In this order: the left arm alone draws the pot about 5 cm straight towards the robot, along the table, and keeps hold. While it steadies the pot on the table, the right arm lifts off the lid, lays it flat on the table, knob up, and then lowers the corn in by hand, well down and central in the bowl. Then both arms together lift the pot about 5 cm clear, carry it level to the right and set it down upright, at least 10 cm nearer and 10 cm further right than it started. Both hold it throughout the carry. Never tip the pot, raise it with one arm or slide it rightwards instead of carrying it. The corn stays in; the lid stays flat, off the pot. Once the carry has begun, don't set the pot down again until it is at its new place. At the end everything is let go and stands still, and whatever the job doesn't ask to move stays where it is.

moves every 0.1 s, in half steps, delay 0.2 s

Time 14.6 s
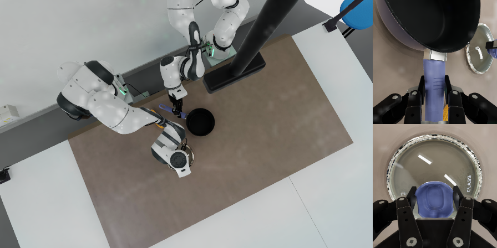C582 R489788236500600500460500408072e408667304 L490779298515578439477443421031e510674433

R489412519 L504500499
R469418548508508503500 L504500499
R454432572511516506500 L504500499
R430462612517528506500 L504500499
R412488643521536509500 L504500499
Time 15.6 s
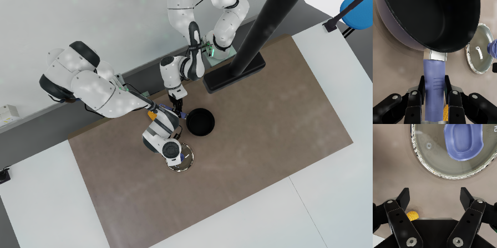C582 R474778261493599513441506419079e396658320 L490779298515578439477443421031e510674433

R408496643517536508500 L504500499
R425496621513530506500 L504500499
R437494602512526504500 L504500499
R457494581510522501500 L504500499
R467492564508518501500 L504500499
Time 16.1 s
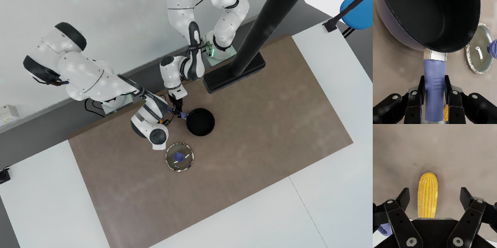C582 R459780283490597523427509432079e387654332 L490779298515578439477443421031e510674433

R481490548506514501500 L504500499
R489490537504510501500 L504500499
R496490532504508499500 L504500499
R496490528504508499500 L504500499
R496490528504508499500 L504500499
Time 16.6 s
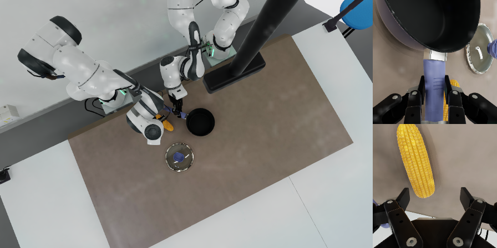C582 R455780287490596525424509435079e383653337 L490779298515578439477443421031e510674433

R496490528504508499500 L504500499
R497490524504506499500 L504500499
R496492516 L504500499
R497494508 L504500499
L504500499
